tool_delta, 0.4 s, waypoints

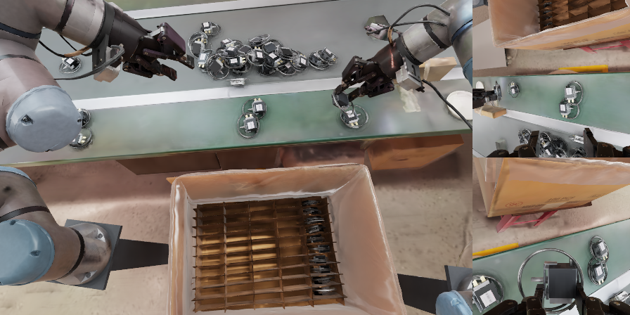R 257 567 400, -50 86 0, -85 -50 19, 38. L -143 413 367, 57 81 16, -82 58 0, 52. Camera 737, -6 93 36, 100 6 0

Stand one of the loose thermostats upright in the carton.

R550637552480514556462 L522447599517513493501
